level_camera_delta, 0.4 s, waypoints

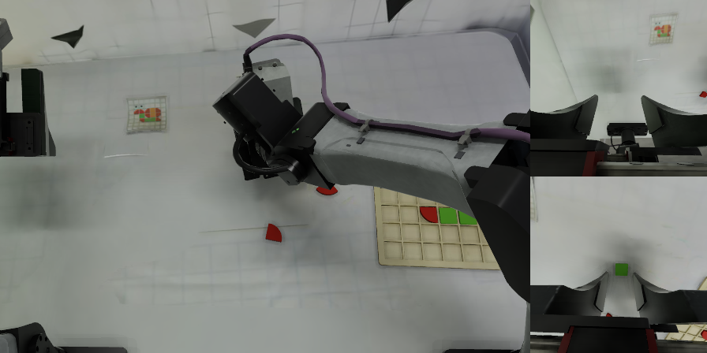R -5 664 314, -16 81 56, 97 2 25, 49. L -336 535 270, 1 91 41, 100 0 -2, 87. Camera 682, -2 92 39, 100 2 0

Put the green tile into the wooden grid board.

R503490507506500498499
